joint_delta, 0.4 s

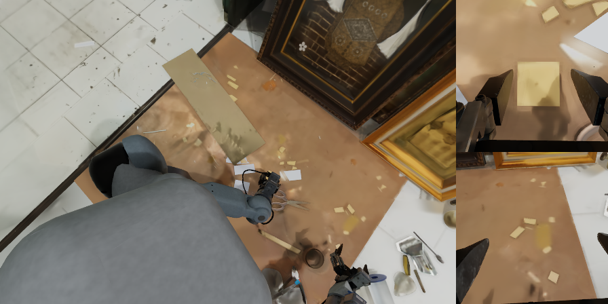R joints -94 55 39 107 28 -19 -12, 433 -332 240, 81 21 -55, 25 -97 0, 101. L joints 62 -86 15 -73 -47 1 -63, 409 76 30, 59 30 -75, 44 -90 -1, 56. Camera 108 11 1199, 15 23 -96, 84 -55 0

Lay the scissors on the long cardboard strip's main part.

L438620571342360786566501
